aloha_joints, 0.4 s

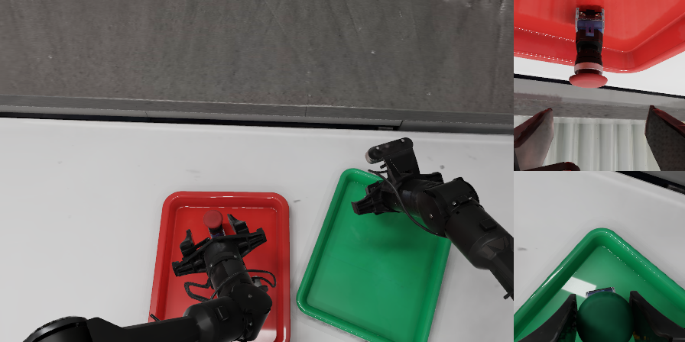R joints 21 88 -59 -1 33 -1, 367 -165 135, 50 18 -85, 35 -94 1, 37. L joints -60 95 -44 67 60 50, 289 138 117, 76 29 -58, -37 93 -2, 72. Camera 9 36 898, 46 3 -89, 2 -100 -2
[-1.043, 1.653, -0.776, 1.165, 1.055, 0.864, 0.75, 0.358, 1.539, -1.035, -0.018, 0.567, -0.012, 0.38]

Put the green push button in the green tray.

[-1.043, 1.653, -0.776, 1.165, 1.055, 0.864, 0.75, 0.326, 1.564, -0.864, 0.004, 0.395, -0.027, 0.26]
